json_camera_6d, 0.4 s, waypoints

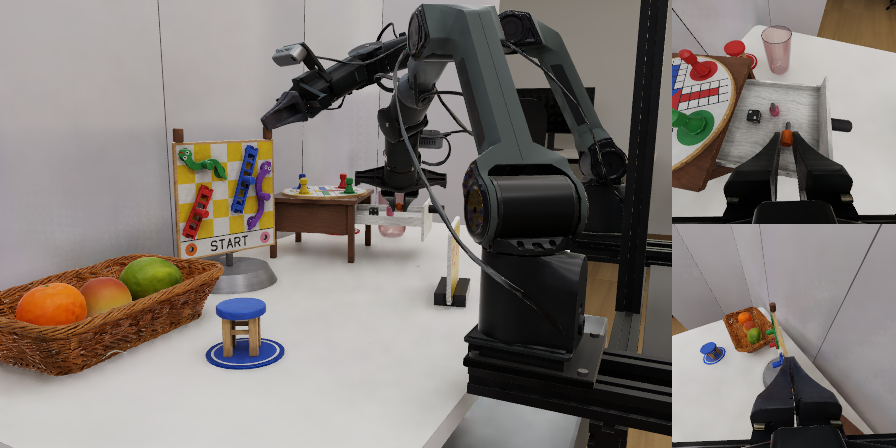R -113 -176 1050, -77 53 -36, -51 -17 84, 0. L 121 -39 1172, 6 59 81, 99 3 -10, 15. Camera 282, 0 -98 -18
{"right": {"position": [-0.113, -0.176, 1.050], "rotation": [-0.385, -0.832, -0.399, -0.508, -0.170, 0.845], "gripper": 0.000}, "left": {"position": [0.121, -0.039, 1.172], "rotation": [0.088, -0.809, 0.582, 0.994, 0.035, -0.102], "gripper": 0.015}}

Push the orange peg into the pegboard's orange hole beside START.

{"right": {"position": [-0.112, -0.168, 1.053], "rotation": [-0.404, -0.822, -0.401, -0.512, -0.160, 0.844], "gripper": 0.000}, "left": {"position": [0.121, -0.061, 1.166], "rotation": [0.088, -0.811, 0.578, 0.994, 0.032, -0.107], "gripper": 0.000}}
